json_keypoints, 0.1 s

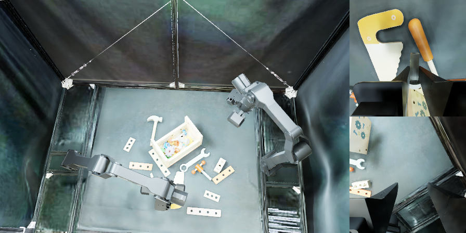R 213 -312 192, 12 8 -99, 80 -59 5, 53. L -109 24 48, 20 2 -98, 8 100 4, 11. Camera -302 -70 1373, 38 4 -92, 4 -100 -3
{"right": {"points": [198.3, -321.2, 310.9, 183.8, -290.0, 190.3, 242.1, -333.1, 194.0]}, "left": {"points": [-132.4, 21.5, 165.6, -107.5, 39.5, 48.6, -110.2, 8.3, 47.4]}}

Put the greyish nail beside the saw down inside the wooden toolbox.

{"right": {"points": [198.2, -321.1, 310.9, 183.8, -290.0, 190.3, 242.3, -333.2, 194.1]}, "left": {"points": [-133.1, 21.5, 173.1, -107.0, 35.9, 56.2, -111.4, 11.8, 54.8]}}
